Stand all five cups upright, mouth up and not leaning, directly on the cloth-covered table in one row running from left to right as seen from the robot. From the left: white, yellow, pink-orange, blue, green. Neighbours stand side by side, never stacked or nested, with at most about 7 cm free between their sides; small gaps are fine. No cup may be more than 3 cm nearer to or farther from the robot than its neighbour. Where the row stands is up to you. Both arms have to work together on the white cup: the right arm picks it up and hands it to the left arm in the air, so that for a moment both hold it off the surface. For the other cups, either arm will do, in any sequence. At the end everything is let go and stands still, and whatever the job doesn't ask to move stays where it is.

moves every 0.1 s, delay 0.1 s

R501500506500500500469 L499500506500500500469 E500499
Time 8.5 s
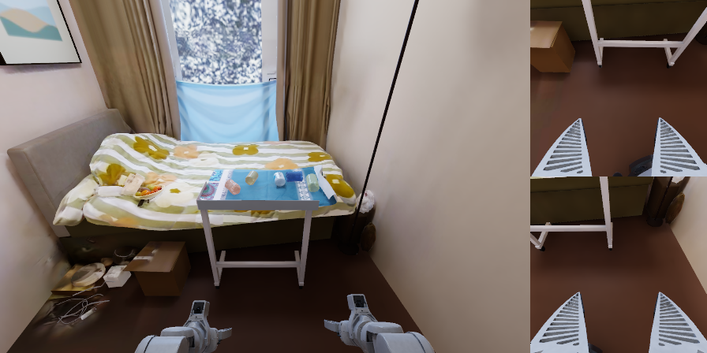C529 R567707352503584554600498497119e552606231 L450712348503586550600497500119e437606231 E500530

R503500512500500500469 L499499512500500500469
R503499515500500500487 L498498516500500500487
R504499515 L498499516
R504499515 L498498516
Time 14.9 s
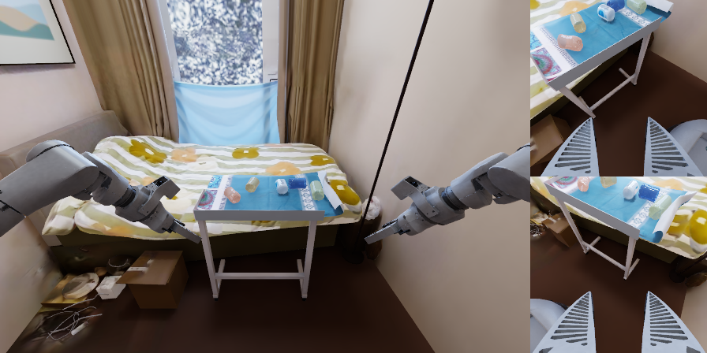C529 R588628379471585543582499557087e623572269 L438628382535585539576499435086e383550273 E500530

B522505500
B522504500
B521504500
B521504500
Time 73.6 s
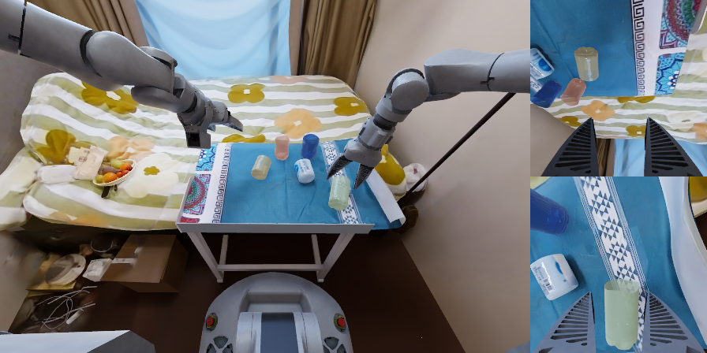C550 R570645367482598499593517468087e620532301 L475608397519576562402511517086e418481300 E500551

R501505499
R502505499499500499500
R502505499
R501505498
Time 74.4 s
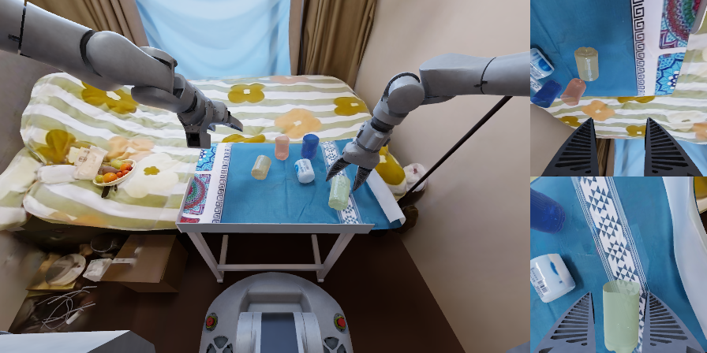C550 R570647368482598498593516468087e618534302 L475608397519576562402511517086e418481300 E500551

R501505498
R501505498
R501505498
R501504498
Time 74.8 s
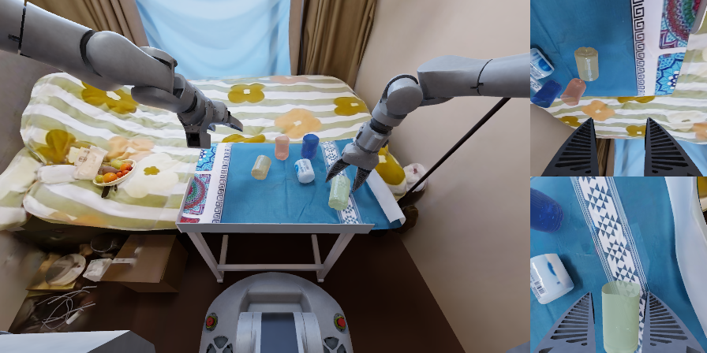C550 R570648367482598498593516468087e618534302 L475608397519576562402511517086e418481300 E500551

R501502498
R501502498
R501502498
R501501499
hold
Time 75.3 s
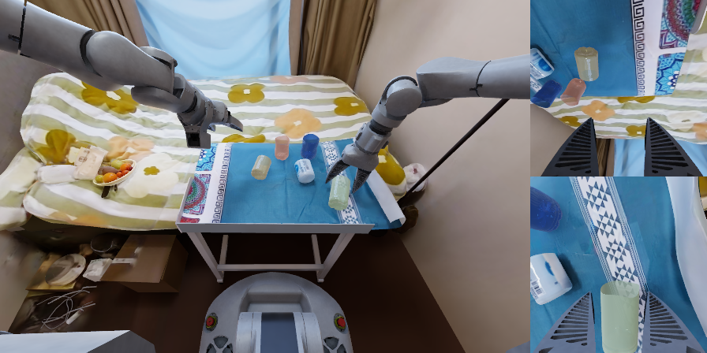C550 R570649367483598498593516468087e618535302 L475608397519576562402511517086e418481300 E500551

hold
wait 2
R500500500499500500495
R500500500499500500495
R499499499500500500493
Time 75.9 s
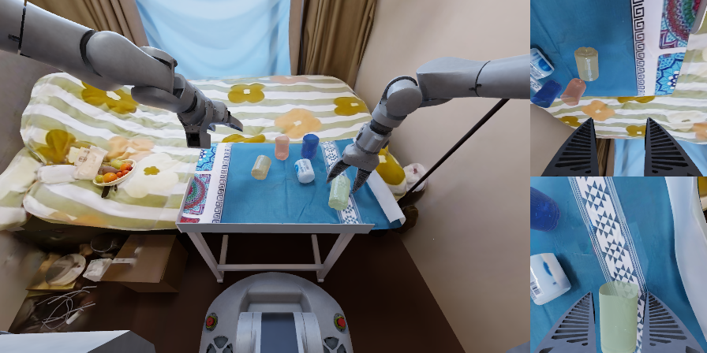C550 R571649367483598497594516468082e617535302 L475608397519576562402511517086e418481300 E500551

R499499499500500500493
R501499501500501500493
R501499502500501500493
R500499501500500500493
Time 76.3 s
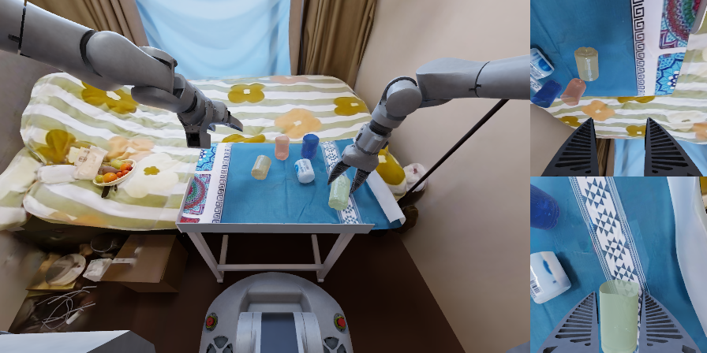C550 R571649367482598497593516468071e617535302 L475608397519576562402511517086e418481300 E500551

R500499500500500500493
R500499500500500500493
R500500500500500500493
R499500500500500500493
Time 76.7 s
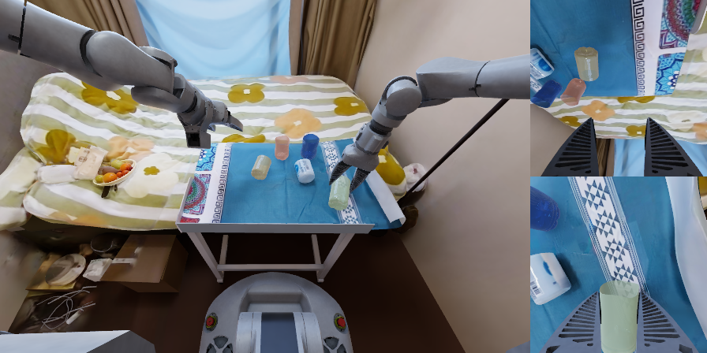C550 R571649367483598497593515468062e617535302 L475608397519576562402511517086e418481300 E500551

R500500500500500500495
R500500500500500500495
R500500500500500500507
hold
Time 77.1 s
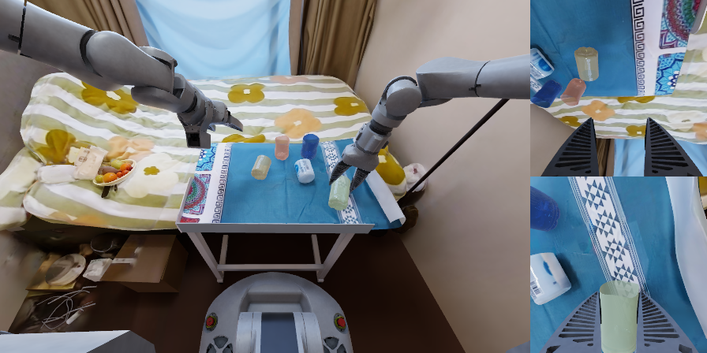C550 R571649367483598497593516468062e618535302 L475608397519576562402511517086e418481300 E500551

hold
hold
R500486503503499500500
R500473506506499500500
R503465516512499500500
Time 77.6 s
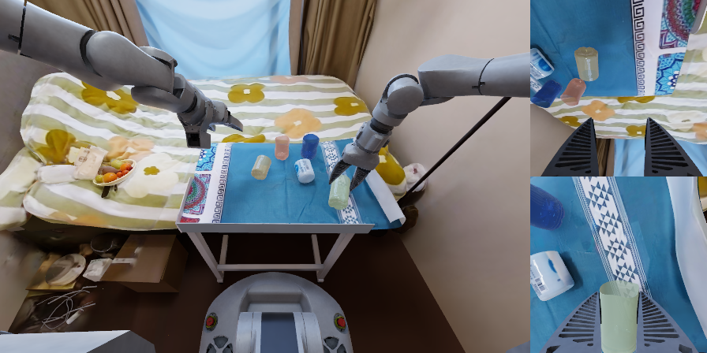C550 R570645367482598500594517470062e620532299 L475608397519576562402511517086e418481300 E500551

R504463523517498499500
R502465526520498500500
R501469526521498500500
R502474525520499499500
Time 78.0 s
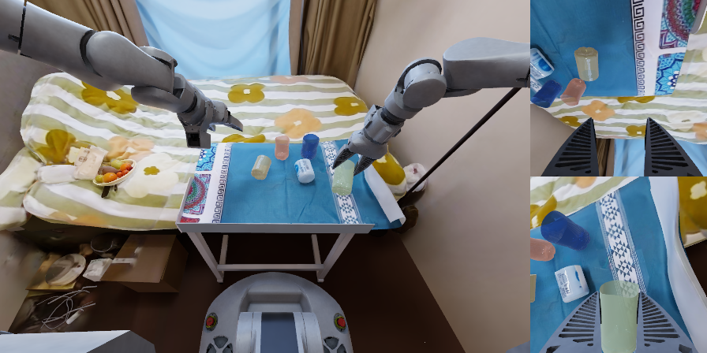C550 R572634375484596521595520477062e628528291 L475608397519576562402511517086e418481300 E500551

R501476525520499499500
R500478524520498498500
R500481523520498498500
R500487517516499498500
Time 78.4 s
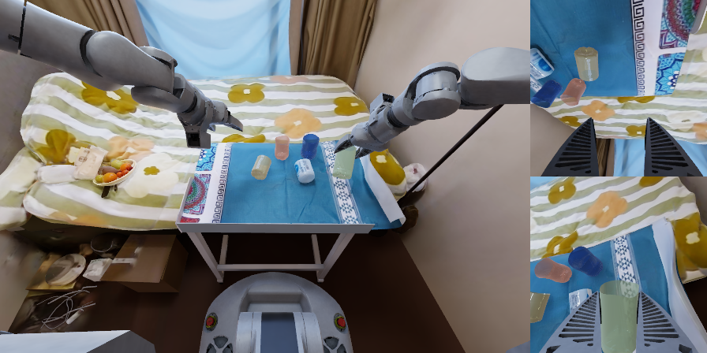C550 R573623388487585551597522488062e634529280 L475608397519576562402511517086e418481300 E500551

R501494510512500499500
R501495510511499499500
R500498507508499499500
R500498507508500498500
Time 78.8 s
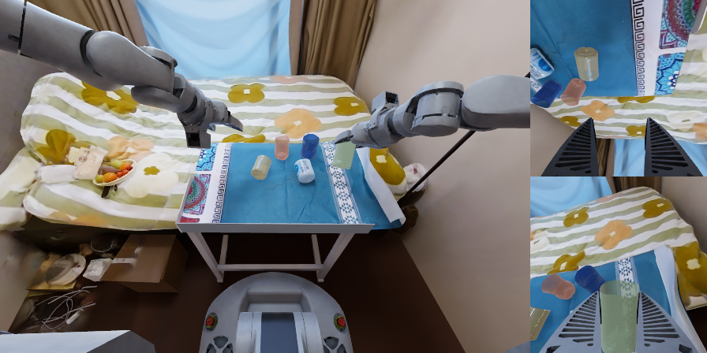C550 R574620392489576564597521492062e636532274 L475608397519576562402511517086e418481300 E500551

R500496510511499498500
R501497511512499498500
R500500506507500499500
R499501506507500499500
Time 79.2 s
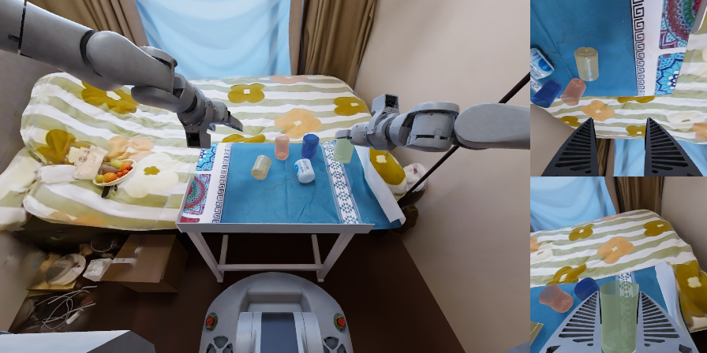C550 R575618397490567574598519496062e637535272 L475608397519576562402511517086e418481300 E500551

R499498511511500497500
R499500511512500497500
R498502504506499498500
R501504505506500498500e497502506
